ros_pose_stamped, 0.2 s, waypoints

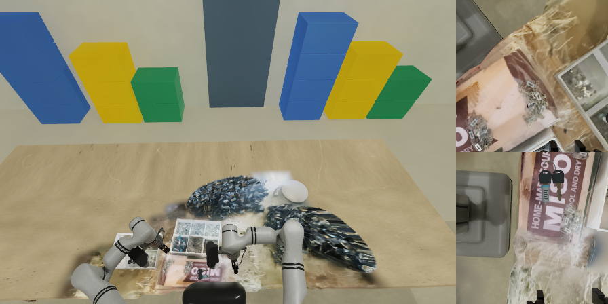R 264 -79 130, 2 -8 -100, 99 10 1, 63. L 344 260 100, 10 -7 -99, 60 80 1, 25. Camera -42 -28 1208, 68 -3 -73, -3 -100 1
right_pose: {position: {x: 0.2642, y: -0.0790, z: 0.1303}, orientation: {x: 0.669, y: 0.742, z: -0.025, w: 0.032}}
right_gripper: {position: 0.0625}
left_pose: {position: {x: 0.3444, y: 0.2603, z: 0.1001}, orientation: {x: 0.316, y: 0.947, z: -0.016, w: 0.059}}
left_gripper: {position: 0.0246}

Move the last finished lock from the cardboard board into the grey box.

right_pose: {position: {x: 0.2698, y: -0.1092, z: 0.1302}, orientation: {x: 0.673, y: 0.738, z: -0.025, w: 0.030}}
right_gripper: {position: 0.0627}
left_pose: {position: {x: 0.3290, y: 0.2296, z: 0.0998}, orientation: {x: 0.369, y: 0.928, z: -0.020, w: 0.054}}
left_gripper: {position: 0.0251}
